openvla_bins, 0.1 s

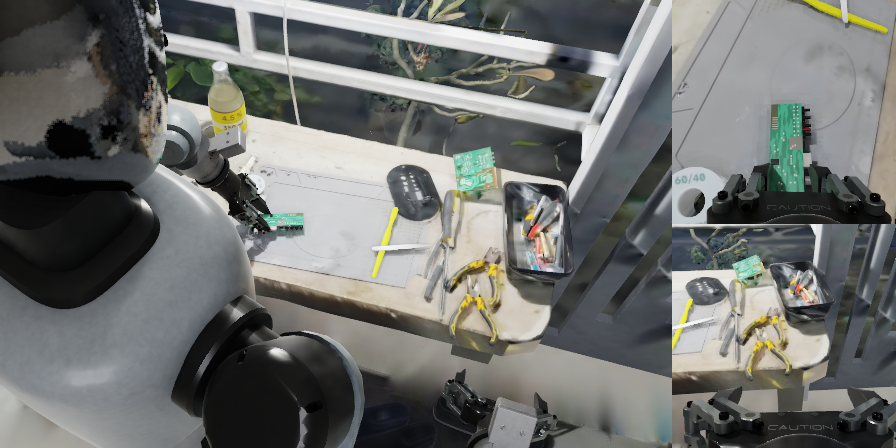R 236 228 856, 28 -22 93, 94 27 -21, 101. L -137 -6 1195, 46 49 74, 10 80 -59, 39. Camera 984, 1 -59 -80

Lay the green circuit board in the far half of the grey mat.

128 128 128 128 128 128 255 128 122 121 128 128 128 0
